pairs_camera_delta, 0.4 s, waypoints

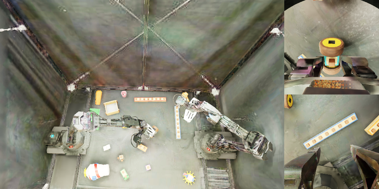R 272 119 1083, -22 25 94, 48 -81 33, 51. L 76 260 1201, 46 40 79, -70 -39 60, 31. Camera 1244, 2 -44 -90

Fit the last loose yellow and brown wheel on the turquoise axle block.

R: grip=+1 | L: position x=-6 y=-39 z=+9 rotation rx=+10.1 ry=-0.3 rz=+15.4 grip=-31
